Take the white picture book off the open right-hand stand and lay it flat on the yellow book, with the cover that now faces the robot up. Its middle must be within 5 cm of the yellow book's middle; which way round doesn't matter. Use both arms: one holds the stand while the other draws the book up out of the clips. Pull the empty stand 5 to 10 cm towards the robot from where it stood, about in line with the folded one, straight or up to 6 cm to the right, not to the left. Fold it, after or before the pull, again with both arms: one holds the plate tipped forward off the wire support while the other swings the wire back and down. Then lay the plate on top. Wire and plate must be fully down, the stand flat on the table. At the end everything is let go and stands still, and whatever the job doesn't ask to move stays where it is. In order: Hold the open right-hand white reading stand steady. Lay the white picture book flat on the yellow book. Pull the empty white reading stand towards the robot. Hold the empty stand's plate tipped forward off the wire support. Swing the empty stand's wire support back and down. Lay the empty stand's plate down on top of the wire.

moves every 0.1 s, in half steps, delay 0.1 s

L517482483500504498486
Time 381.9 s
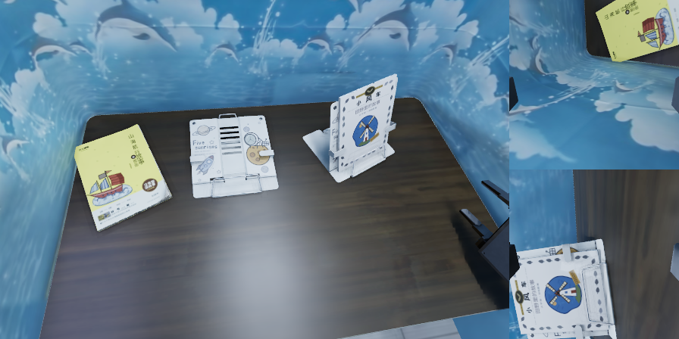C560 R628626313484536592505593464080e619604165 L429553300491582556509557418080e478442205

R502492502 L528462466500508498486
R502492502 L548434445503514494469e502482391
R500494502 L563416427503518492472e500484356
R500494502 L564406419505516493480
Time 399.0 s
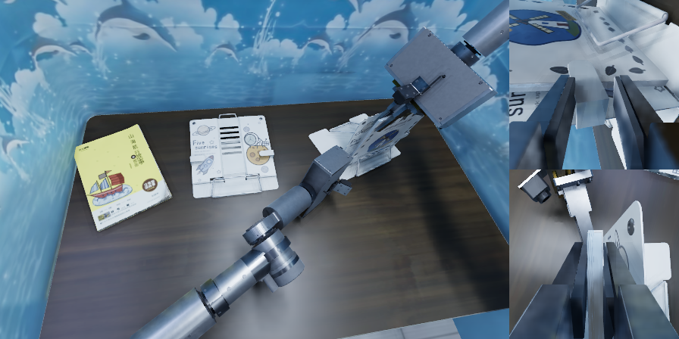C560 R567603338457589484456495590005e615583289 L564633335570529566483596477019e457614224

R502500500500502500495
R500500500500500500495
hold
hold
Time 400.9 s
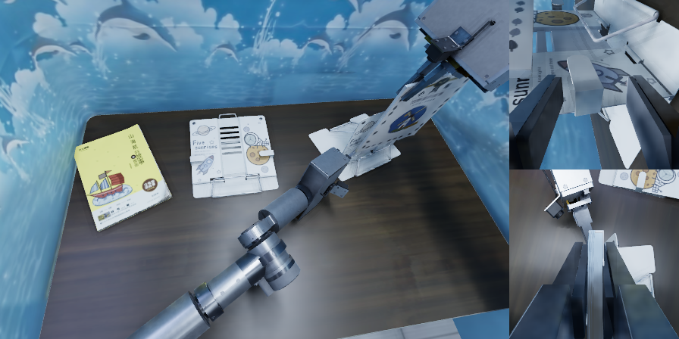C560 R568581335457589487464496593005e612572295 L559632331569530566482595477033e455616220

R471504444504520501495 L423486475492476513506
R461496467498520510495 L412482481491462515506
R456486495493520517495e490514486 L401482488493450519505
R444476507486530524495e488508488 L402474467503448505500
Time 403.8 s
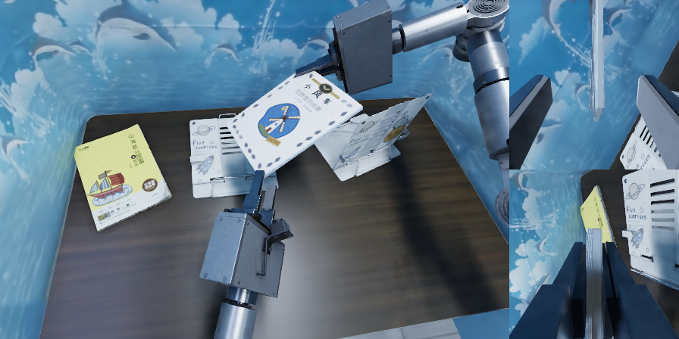C560 R526591358412548497548588498005e600579285 L512597304518493598547588497044e456621164

L513496567
L511494557e503510565
Re516508503 L509492544e490508559
Re516508503 L508494524502500500460
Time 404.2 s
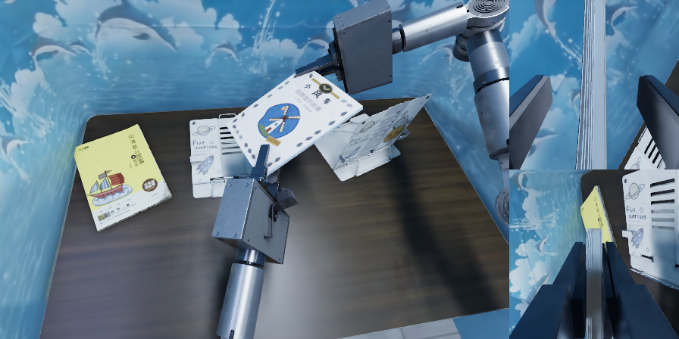C560 R526591358412547497547588497005e601579285 L514597316518493598548588498044e459622174

R506506503 L501496506502500500460
L500500500500500500477
L500500500500500500495
L500500500500500500495
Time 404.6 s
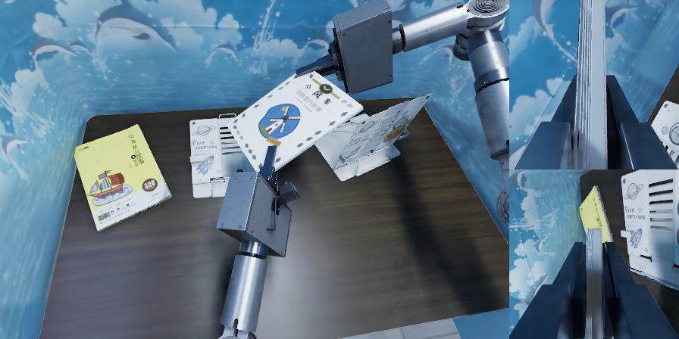C560 R526591358412548497548588498005e602579286 L515597317518493598548588498006e458623177

L500500500500500500495
R500500500500500500525
R502498500500500500525
R519490505502500500517
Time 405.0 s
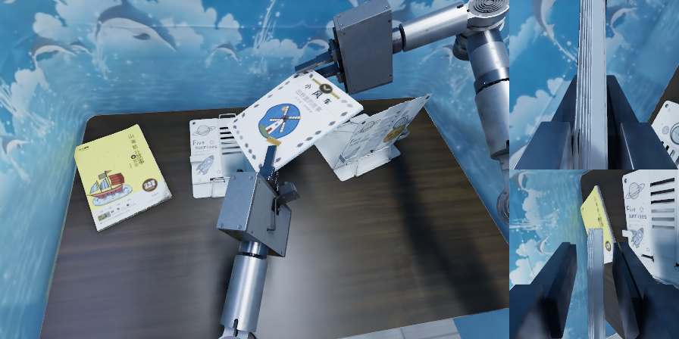C560 R526591358412548497548588497029e603579286 L515598317518493598547588498006e458623177

R537482512500500500506 Le479504517
R548476516 L476510500495494503495e481502505
R552470519 L455518501491490507496
R530496515515494496500 L419534501484480510495
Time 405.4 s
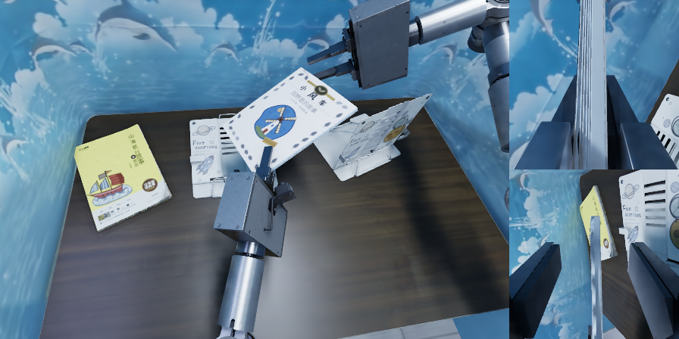C560 R535587361413548496548587497035e606578289 L510599317514497599544590497006e457623176

R509522510526488492500e521506508 L392546500479472515496
R480550499533482487500e509512497 L385550499479468517496
R460576495541478483500 L385550499480466521495
R461582493544474481500 L385550497480466523495e500500502
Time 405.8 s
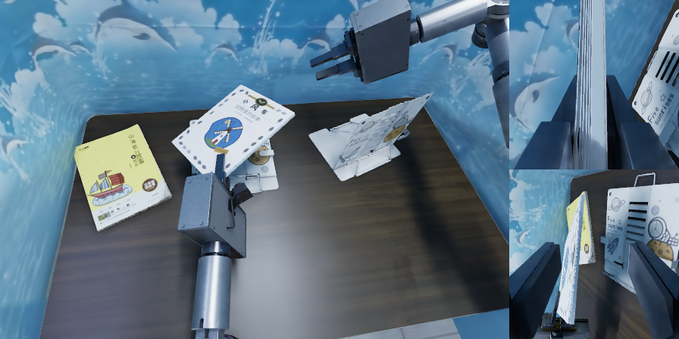C560 R532595362417556499553580526035e608579289 L485610317490512599532595492006e460622172

R470582495544470477500 L385548497482466523495e494502513
R483576503545470475500 L385544499484464524495
R493568507543470475500 L382546501483462519495
R502556511541470472500 L390542502482458513495
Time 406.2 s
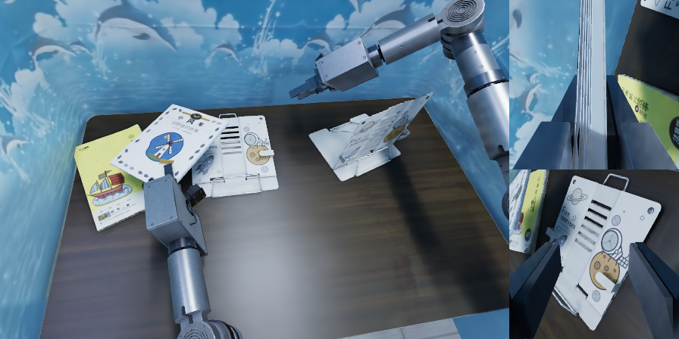C560 R528613363428570503555554563035e607580288 L459620316460521590518597486006e462622175

R508548513541468470500 L398538503482456511495e524498563
R513534516542470468500 L432538505489468506495e496504558
R519526517542472468500 L462536508493482503495
R511512510523482482500 L481520505496492501495
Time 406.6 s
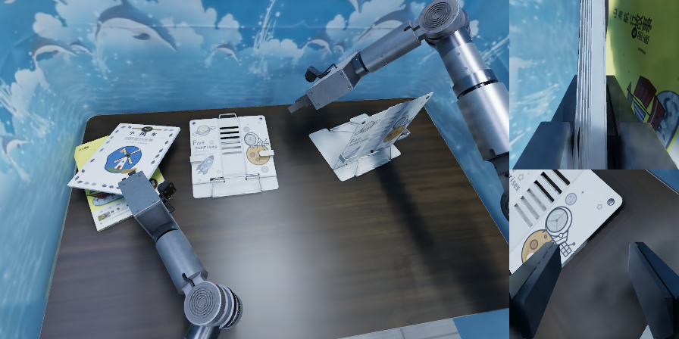C560 R531621367444582512546518587035e606580288 L443629316439526575517597480006e465621183

R502504502505496495500 L496502501e488502512
Le487502508
hold
hold
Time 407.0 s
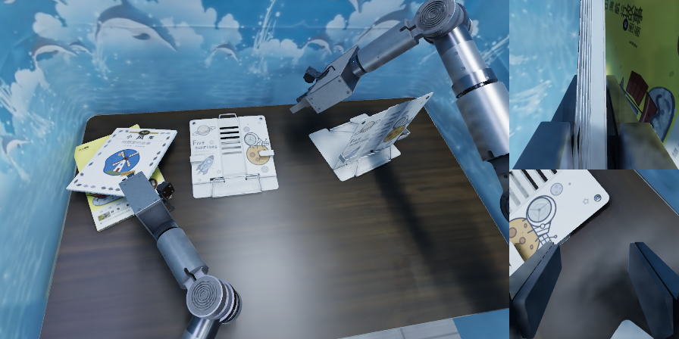C560 R532621367446583513545515588035e606581288 L443630316438527574517596479006e464622185

R513502508517486485500 L500514500
R525504518536474469500 L500528500
R531492521540474464500 L500524498492500497514e471504515
R533484520539476462500 L503516494486500489513e476504520
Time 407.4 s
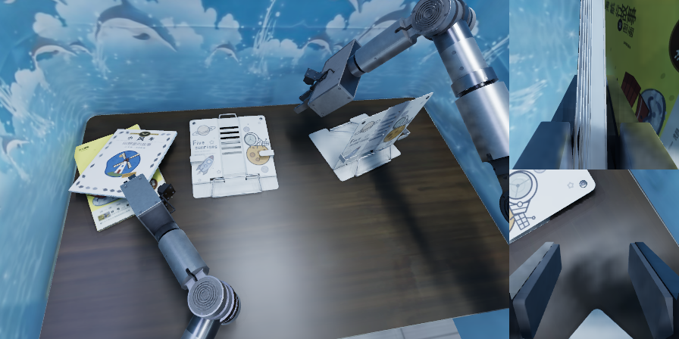C560 R536622370459588524531489594035e607581288 L442634315438530573519596477014e464622185

R537474518539478460500 L512506492484500485518
R540464517539480458500 L515508484482500485514
R544454513539484458500 L517510481479500482515e503500519
R547448510538486456500 L518512479477498480512e495500530
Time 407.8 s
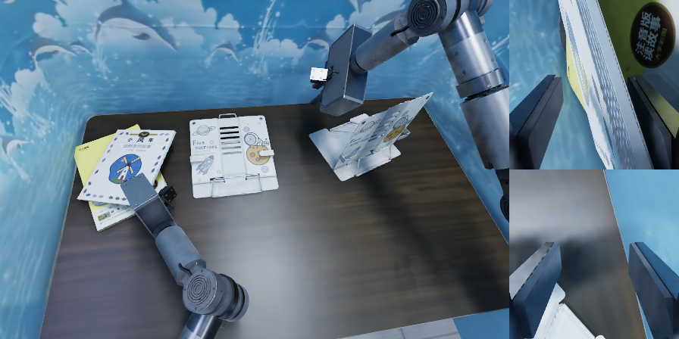C560 R545615373483587546508455589035e609583288 L445638312443548567530588463041e464622188

R553440501538490454500e503512492 L516504487481500481509
R558432491538492454500e504516488 L514506488481500483506
R561434460530496452500 L517502485489500490500e485502520
R571434439527500450500 L521498481e464508508
